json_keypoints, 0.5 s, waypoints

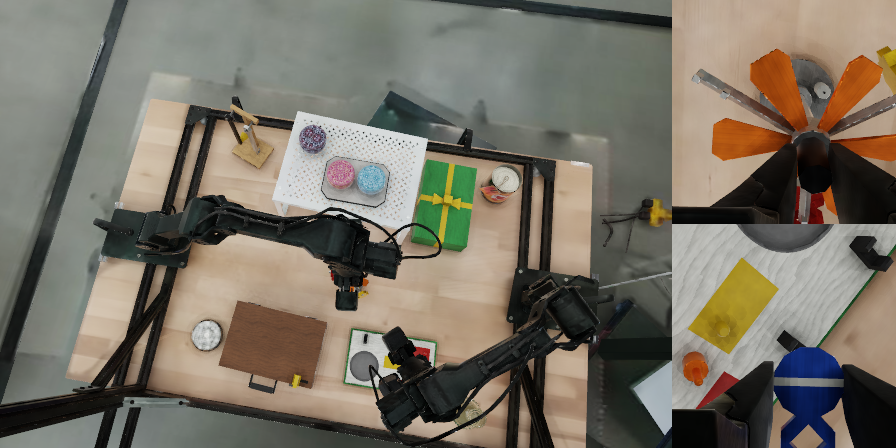R -184 -149 87, 28 24 -93, 71 60 37, 25. L -25 -11 158, -1 -14 -99, -100 -9 3, 11. Camera -198 -5 1147, 27 4 -96, 16 -99 0
{"right": {"points": [-217.2, -177.9, 198.9, -199.9, -162.9, 79.0, -167.8, -135.9, 95.5]}, "left": {"points": [-23.3, 6.1, 276.5, -40.6, -12.1, 158.1, -9.3, -9.4, 157.3]}}

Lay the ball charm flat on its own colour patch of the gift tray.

{"right": {"points": [-220.2, -210.7, 182.0, -222.9, -178.2, 65.3, -191.5, -166.9, 72.7]}, "left": {"points": [-23.4, 6.2, 276.5, -35.0, -11.6, 157.9, -15.0, -9.9, 157.4]}}
